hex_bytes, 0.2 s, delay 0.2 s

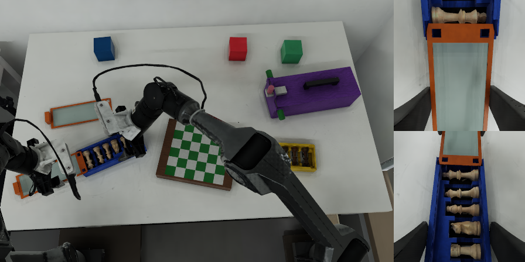R -210 820 284, -59 77 -26, -42 -2 91, 69. L -366 822 213, 11 99 6, 40 1 -92, 63. Camera 853, 0 93 37, 100 0 0

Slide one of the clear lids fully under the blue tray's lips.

800800800800800800B0185280580C800800800BDD
